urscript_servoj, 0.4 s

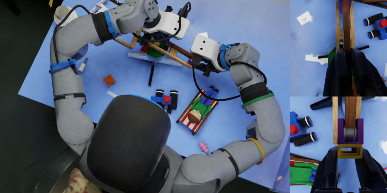R joints -72 -50 57 10 29 35 66, 312 -67 129, -1 52 -85, 100 -1 -2, 20. L joints -99 50 -74 11 -34 46 -72, 316 37 195, 0 -43 -90, -100 5 -3, 8. Camera -14 -32 1008, 20 8 -98, 36 -93 0
servoj([-1.2631, -0.8709, 0.9862, 0.1696, 0.5099, 0.6100, 1.1554]) # right
rq_move(192) # right
servoj([-1.7328, 0.8655, -1.2934, 0.1836, -0.5961, 0.7995, -1.2620]) # left
rq_move(232) # left

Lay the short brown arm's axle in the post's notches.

servoj([-1.2631, -0.8710, 0.9856, 0.1696, 0.5099, 0.6098, 1.1562]) # right
rq_move(255) # right
servoj([-1.7327, 0.8629, -1.2961, 0.1943, -0.5968, 0.7940, -1.2685]) # left
rq_move(190) # left
